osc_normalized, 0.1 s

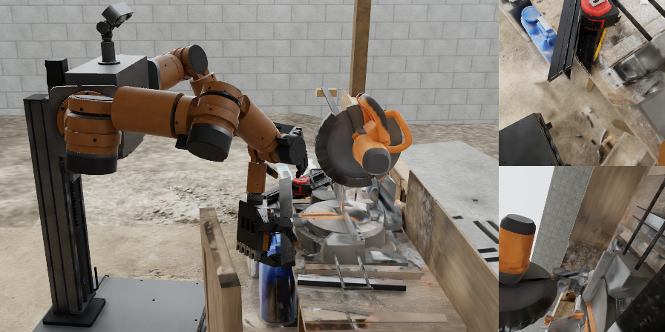R 538 -357 139, 93 27 -25, 33 -31 89, 13, tips -92 -82 140, -93 -107 139, -66 -120 136, -37 -90 43, -19 -109 35. L 491 105 190, 11 0 -99, 97 23 10, 70, tips -96 71 152, -116 141 154, -92 160 152, -36 90 43, -19 109 35. Camera 553 -1776 902, -9 93 -34, 99 10 0

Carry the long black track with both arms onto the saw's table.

[0.000, 0.000, 0.000, 0.000, 0.000, 0.000, 0.86, 0.000, 0.000, 0.000, 0.000, 0.000, 0.000, 0.000, 0.000, 0.000, 0.000, 0.000, 0.000, 0.000, 0.000, 0.000, 0.001, 0.006, -0.014, 0.003, -0.002, -0.002, 0.08, 0.000, 0.000, 0.000, 0.000, 0.000, 0.000, 0.000, 0.000, 0.000, 0.000, 0.000, 0.000, 0.000, 0.000, 0.000]
